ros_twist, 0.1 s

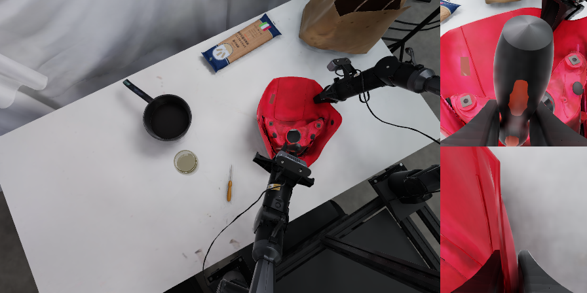R 356 -222 71, 25 46 -85, -8 -87 -49, 8. L 258 -11 179, 56 -69 -46, -80 -59 -10, 19. Camera 233 214 896, 17 -9 -98, -49 -87 0

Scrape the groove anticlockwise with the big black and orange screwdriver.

right_twist: {linear: {x: 0.000, y: 0.000, z: 0.000}, angular: {x: 0.00, y: 0.00, z: 0.00}}
right_gripper: {position: 0.000}
left_twist: {linear: {x: -0.002, y: 0.001, z: 0.004}, angular: {x: 0.00, y: 0.00, z: 0.00}}
left_gripper: {position: 0.000}
